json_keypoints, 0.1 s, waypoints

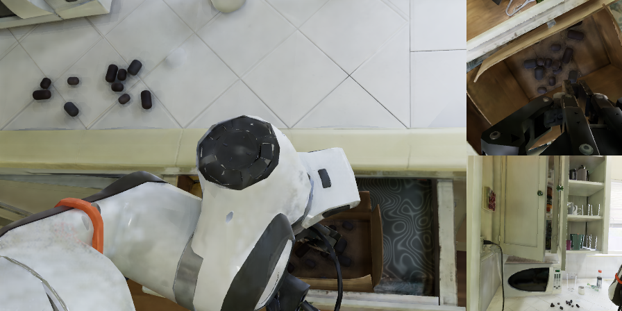R 350 -259 -56, -1 1 -100, 80 60 0, 12. Camera 174 -311 711, 38 11 -92, -35 -90 -26
{"arm": {"points": [351.3, -260.6, 63.5, 337.0, -269.0, -56.4, 362.7, -249.9, -56.5]}}

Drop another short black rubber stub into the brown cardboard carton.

{"arm": {"points": [350.3, -263.8, 47.8, 341.9, -270.4, -72.1, 357.6, -258.0, -72.2]}}
